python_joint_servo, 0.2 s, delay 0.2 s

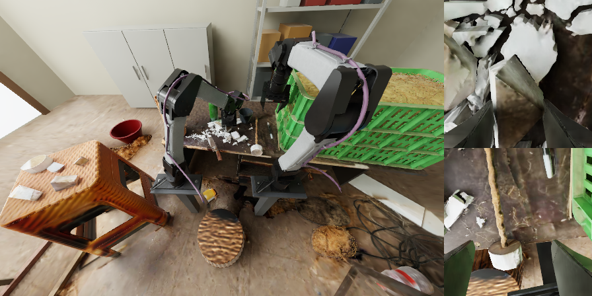R joints 9 82 85 -70 10 22, 288 -203 209, 40 -12 -91, -26 -97 1, 63. L joints -39 111 72 -23 -23 -36, 366 -2 29, 59 4 -81, 5 -100 -1, 38. Camera -248 -1 547, 65 5 -76, 4 -100 -3
right.servo_j([0.149, 1.434, 1.483, -1.227, 0.171, 0.378])
right.gripper.move(0.063)
left.servo_j([-0.677, 1.943, 1.263, -0.403, -0.408, -0.622])
left.gripper.move(0.038)

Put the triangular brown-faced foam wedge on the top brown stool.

left.servo_j([-0.675, 1.933, 1.295, -0.428, -0.410, -0.628])
left.gripper.move(0.034)
